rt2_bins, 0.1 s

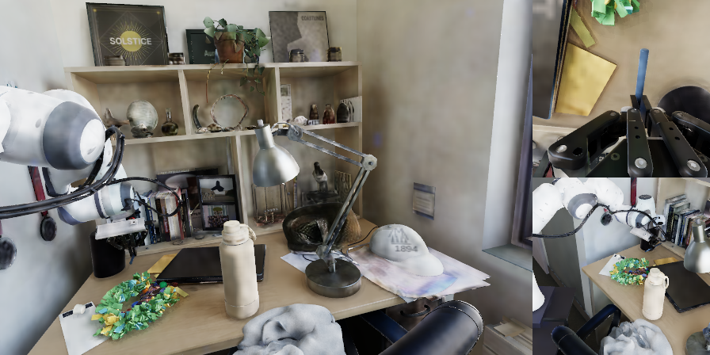R 627 431 86, 19 15 -97, -68 73 -2, 8. Camera 59 -393 489, 89 42 -19, 42 -91 -7

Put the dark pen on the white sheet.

0 127 128 129 128 128 128 254
